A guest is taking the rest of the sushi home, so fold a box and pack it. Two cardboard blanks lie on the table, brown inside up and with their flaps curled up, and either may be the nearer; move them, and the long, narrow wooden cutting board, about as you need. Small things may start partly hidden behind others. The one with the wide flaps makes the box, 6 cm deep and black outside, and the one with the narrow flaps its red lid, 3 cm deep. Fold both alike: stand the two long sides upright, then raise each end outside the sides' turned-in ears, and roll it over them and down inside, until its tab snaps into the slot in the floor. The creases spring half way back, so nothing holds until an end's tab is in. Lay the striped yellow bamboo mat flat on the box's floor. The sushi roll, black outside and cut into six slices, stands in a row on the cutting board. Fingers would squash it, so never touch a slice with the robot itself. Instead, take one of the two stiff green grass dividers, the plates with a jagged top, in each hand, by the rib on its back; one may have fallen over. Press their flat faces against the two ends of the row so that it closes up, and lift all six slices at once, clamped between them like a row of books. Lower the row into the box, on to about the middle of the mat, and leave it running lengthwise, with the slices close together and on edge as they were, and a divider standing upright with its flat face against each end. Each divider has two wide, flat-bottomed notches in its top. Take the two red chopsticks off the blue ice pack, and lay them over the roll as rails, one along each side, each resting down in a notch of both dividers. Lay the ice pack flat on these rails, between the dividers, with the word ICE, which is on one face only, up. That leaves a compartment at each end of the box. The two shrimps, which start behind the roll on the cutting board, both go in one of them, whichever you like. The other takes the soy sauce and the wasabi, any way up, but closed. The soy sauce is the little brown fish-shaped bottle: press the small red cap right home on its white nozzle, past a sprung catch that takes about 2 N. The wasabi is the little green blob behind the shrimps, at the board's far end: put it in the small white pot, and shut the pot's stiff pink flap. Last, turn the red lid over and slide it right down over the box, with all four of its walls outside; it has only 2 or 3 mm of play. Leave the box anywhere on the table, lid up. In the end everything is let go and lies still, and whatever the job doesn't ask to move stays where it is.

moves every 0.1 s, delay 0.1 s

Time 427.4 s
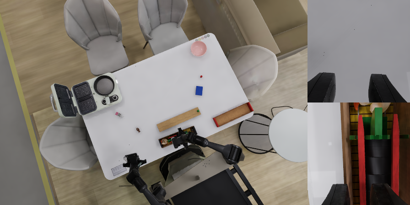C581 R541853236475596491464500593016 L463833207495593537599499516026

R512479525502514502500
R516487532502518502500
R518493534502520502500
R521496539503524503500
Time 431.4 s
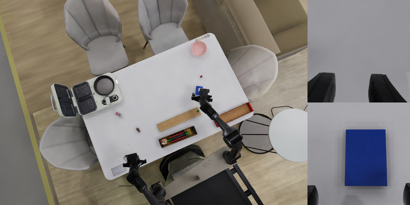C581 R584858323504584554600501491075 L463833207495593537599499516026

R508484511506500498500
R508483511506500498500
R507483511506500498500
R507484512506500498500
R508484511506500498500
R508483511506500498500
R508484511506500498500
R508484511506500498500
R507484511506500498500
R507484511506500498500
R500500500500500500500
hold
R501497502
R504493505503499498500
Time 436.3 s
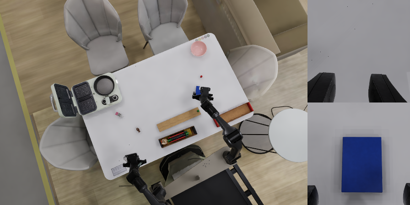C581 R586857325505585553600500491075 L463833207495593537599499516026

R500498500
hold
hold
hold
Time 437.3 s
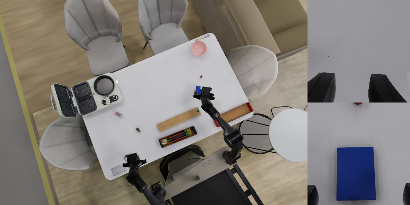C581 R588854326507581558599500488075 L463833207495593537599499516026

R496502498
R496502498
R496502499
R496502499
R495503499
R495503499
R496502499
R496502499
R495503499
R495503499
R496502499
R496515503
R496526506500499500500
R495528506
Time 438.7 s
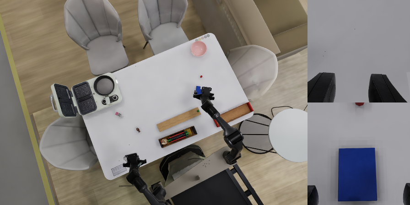C581 R587854327506581558599500489075 L463833207495593537599499516026

R497531504
R498528504
R499525504
R500520503500500500500
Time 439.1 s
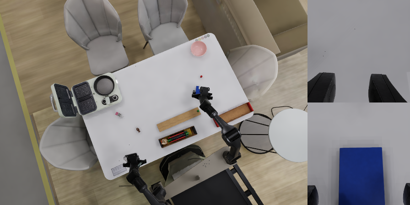C581 R586862329506581559599500489075 L463833207495593537599499516026

R500518501
R500516500
R500516500
R500517500
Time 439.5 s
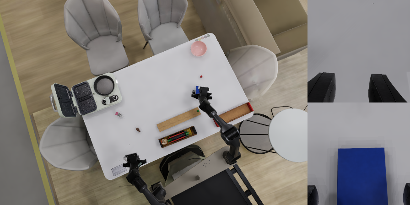C581 R586865330507580559599500489075 L463833207495593537599499516026

R500517500
R501517499
R501514499
R501511498
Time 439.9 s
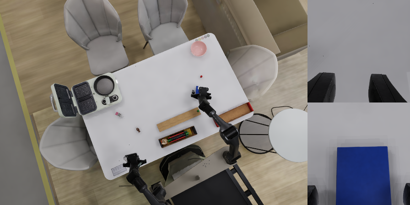C581 R586868330506580560599500489075 L463833207495593537599499516026

R501509498
R501508498
R501508498
R501508498
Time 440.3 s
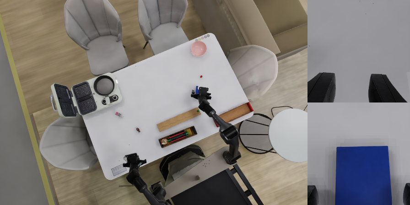C581 R586869330506580560599500489075 L463833207495593537599499516026

R501507498
R500504498
R500504498
R500504498
R500504498
R500504498
R501504498
R500504498
R500504498
R500504498
R500504498
R500504498499500500495
R500503498499500500495
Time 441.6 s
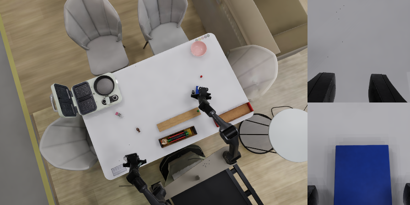C581 R586869330506580560599500490074 L463833207495593537599499516026

R500503498499500500492
R499503498499500500492
R499503498499500500492
R498503498499500500492
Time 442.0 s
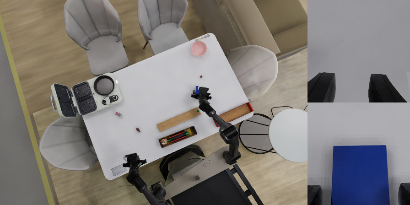C581 R587869330507580559599500490064 L463833207495593537599499516026

R498503498499500500492
R498503498499500500492
R498502498499500501492
R498503498499500501492
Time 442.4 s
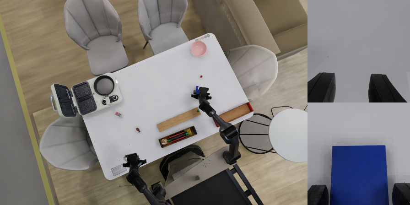C581 R587870330507580559599499490055 L463833207495593537599499516026

R498502499499500500492
R498502498499500501495
R498502498499500501495
R498502498499500501506
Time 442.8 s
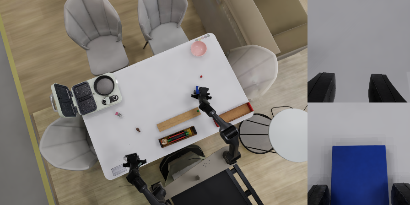C581 R587870330507580559599499490053 L463833207495593537599499516026

R497502498
R498502498
R498502498
R498502498
R497502498
R498502498
R498502499
R498502499
R498502499
R498502498
R498502498
R498502499
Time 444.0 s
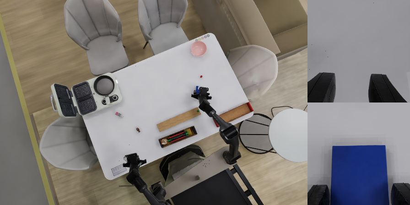C581 R587870330507580559599499490053 L463833207495593537599499516026

R498494499 L508498508500495494500
R498487499 L517495516499491488500
R499481498 L524494522499487483507
R501475499 L527495524498486481507
R498462496500501501500 L527496522498487482508
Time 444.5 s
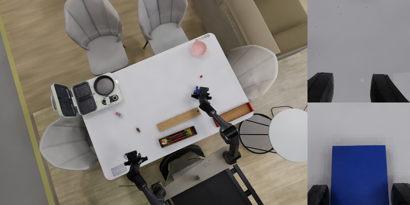C581 R587869329506582557599500489053 L467831212501593537596489526030

R494449495500501503500 L526496521498488483505
R491448495500501504500 L521497516499490486500
R489446493500500505500 L521497516500490486500
R488447490499500506500 L523496518500489485500
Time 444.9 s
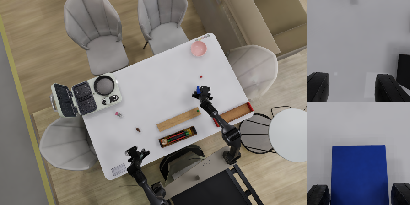C581 R586860327505584554599503486053 L473829218510592537588475540036

R489454491499500505500 L521496516500491487500
R484458486497501509500 L523495517501490486508
R479461480494502512500 L526494519501489484508
R473465473491502516500 L529493523501487481507
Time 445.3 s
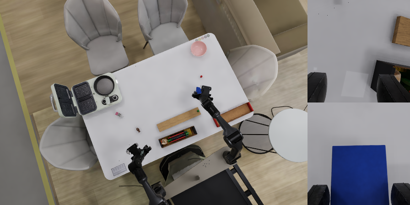C581 R582850323500587549598509483053 L478828224517590539579464550041

R469467469490502519500 L530492525500486480500
R469470470491502519500 L529492523500487481506
R472473474492502517500 L527493520499489482505
R475475479493502515500 L523493516500491485500
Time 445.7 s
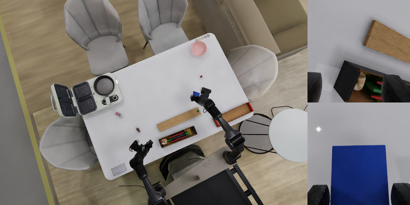C581 R574844313486592537594524476053 L485827231527586543562451561049

R482479487496501511500 L517495511500495489500
R484480489498501510500 L515495509500496491500
R485481490498501509500 L514494509500497492500
R485481489498501509500 L514494509500497492500
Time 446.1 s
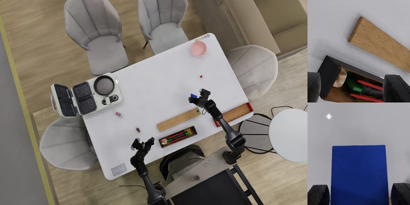C581 R569841308478593531591531472053 L489826234532584544551446567050

R486483489498501508500 L513494508501497492500
R487483491499500508500 L513494507501498492500
R488484491499500508500 L512494506501498493500
R488485491498500507500 L512494507501498493500
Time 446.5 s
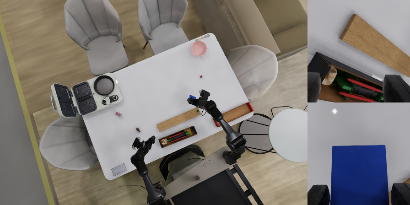C581 R567839306474592529589534470053 L491826236534583545546444569050

R488486491498500507500 L512494506500498493500
R490487492499500506500 L511495505501499494500
R491487495500500505500 L509495504501500496500
R493488496500500504500 L508495502501501497500
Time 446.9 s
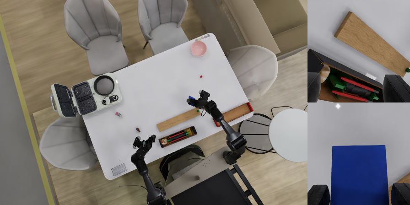C581 R565838304471592527587537468053 L492825238536581545542442570050

R494488497501500504500 L508495502501501497500
R493489497501499504500 L507495501501501497500
R493489497501499504500 L507496501501501497500
R493489497501499504500 L507496501501501497500
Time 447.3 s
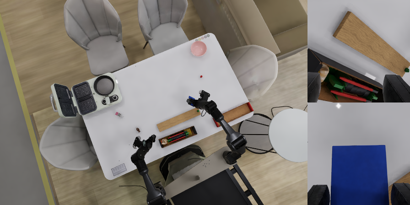C581 R565838304471592526587537467053 L492825238537581545541442570050

R494489497501499503500 L507496501501501497500
R494489497501499503500 L507496501501501497500
R494489498501499503500 L507496501501501497500
R494489498501499503500 L507496501
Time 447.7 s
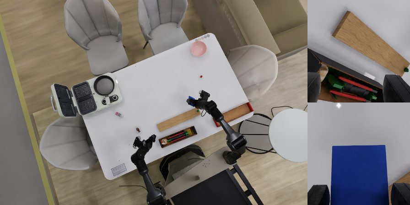C581 R565838304470592526587537467053 L493825238537581546541442570050

R494489497501499503500 L505497500
R494489498501499503500 L503498499
R494489498501499503500 L502499499
R494488498501499503500 L502499499
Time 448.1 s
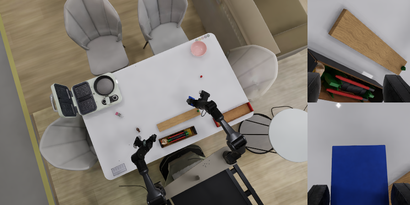C581 R565838304470592526587537467053 L494824239538580546540441570050

R494488498501499504500 L502499499
R493488498501499504500 L502499499
R493489499502499503500 L502499499
R494488499502499503500 L502499499
R494488499502499503500
R484483488497501510500 L509496507499496494507
R474478477492503516500 L517494515498493487507
R467474468489504521500 L523492521497489482508
R464473463487504523500 L524493523497487480505
R463473462486504523500 L525492524497486481506
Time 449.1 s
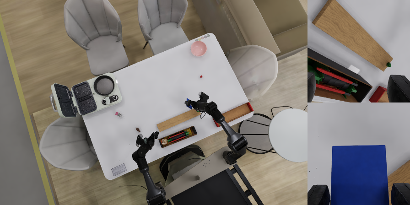C581 R560835298460590520580544460053 L499823243545576547527438573060

R463473464486504524500 L524491525498485481500
R462472466487504524500 L523490526499484482506
R462471466487505525500 L522490527499483481500
R461470466487505525500 L522489527499483481506
